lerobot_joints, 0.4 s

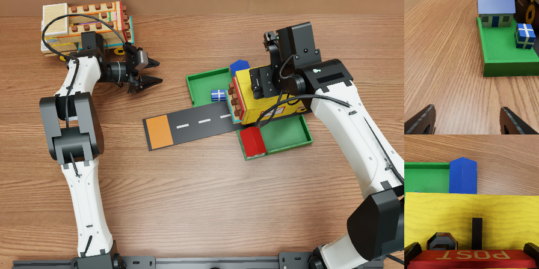R joints 16 101 87 -46 1 1, 427 -135 187, 50 12 -86, 24 -97 0, 83. L joints 7 152 118 -46 69 79, 530 155 45, 18 -92 -35, -98 -19 -1, 53. Camera 31 40 899, 34 -1 -94, -2 -100 0
{"right_j1.pos": 15.7, "right_j2.pos": 101.0, "right_j3.pos": 86.6, "right_j4.pos": -45.6, "right_j5.pos": 0.5, "right_j6.pos": 1.4, "right_grip.pos": 89, "left_j1.pos": 7.3, "left_j2.pos": 152.3, "left_j3.pos": 118.3, "left_j4.pos": -45.7, "left_j5.pos": 69.1, "left_j6.pos": 79.2, "left_grip.pos": 57}

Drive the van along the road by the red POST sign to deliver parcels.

{"right_j1.pos": 11.8, "right_j2.pos": 100.7, "right_j3.pos": 85.8, "right_j4.pos": -45.1, "right_j5.pos": -3.1, "right_j6.pos": -3.5, "right_grip.pos": 45, "left_j1.pos": 7.3, "left_j2.pos": 152.3, "left_j3.pos": 118.3, "left_j4.pos": -45.7, "left_j5.pos": 69.1, "left_j6.pos": 79.3, "left_grip.pos": 58}
